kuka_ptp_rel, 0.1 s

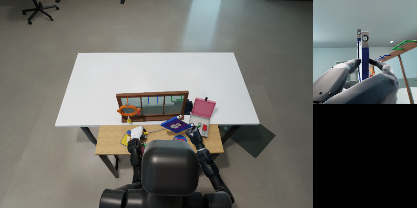R joints -12 -24 21 -10 60 -7 -3, 427 -143 217, 22 70 67, 97 -20 -11, 13, tips 1 93 166, 1 131 179, -12 97 120, -32 101 120, -51 103 118. L joints -22 -14 14 -13 91 12 -56, 468 118 6, 15 -47 -87, 95 30 0, 23, tips -13 111 155, -13 158 161, 5 116 106, 20 117 104, 41 119 104. Camera -81 41 1200, 56 1 -83, 3 -100 1

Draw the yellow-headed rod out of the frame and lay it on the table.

R: PTP_REL {A1 0.86, A2 0.54, A3 0.08, A4 -2.04, A5 -3.96, A6 0.25, A7 -4.38}
R: GRIP(0.0)
L: GRIP(30.8)
